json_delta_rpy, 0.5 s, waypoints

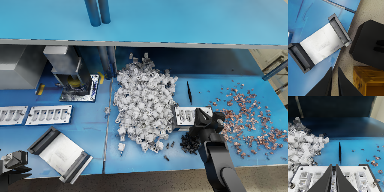R 629 -334 89, 98 -6 -21, -6 -100 0, 7. L 452 205 133, 11 -32 -94, -94 -34 0, 9. Camera 432 -68 553, 50 -10 -86, -7 -99 8

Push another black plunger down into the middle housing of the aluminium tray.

{"right": {"position": {"x": 0.0, "y": 1.8, "z": -10.3}, "rotation": {"roll": -0.1, "pitch": 0.6, "yaw": 0.3}, "grip": 0.02}, "left": {"position": {"x": 0.0, "y": 0.1, "z": -0.1}, "rotation": {"roll": 0.1, "pitch": 0.0, "yaw": 0.1}}}
